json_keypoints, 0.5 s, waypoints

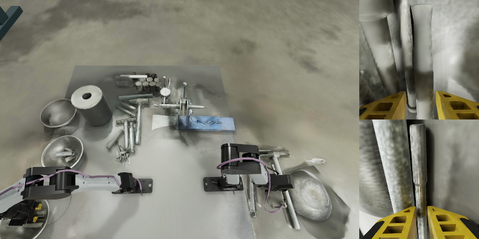R -23 -512 14, 1 -68 -74, 0 74 -68, 12. L -113 641 40, 1 -1 -100, 100 -3 1, 29. Camera -193 20 969, 52 -3 -85, -3 -100 2
{"right": {"points": [-24.1, -430.4, 102.2, -22.7, -523.3, 24.6, -22.8, -499.9, 3.1]}, "left": {"points": [-113.2, 642.2, 160.1, -88.1, 640.6, 40.2, -137.1, 642.3, 40.0]}}

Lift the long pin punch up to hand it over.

{"right": {"points": [-22.5, -406.4, 106.7, -21.9, -494.3, 24.3, -21.9, -479.4, 10.9]}, "left": {"points": [-113.4, 642.3, 160.0, -88.2, 640.8, 40.1, -137.4, 642.5, 39.8]}}
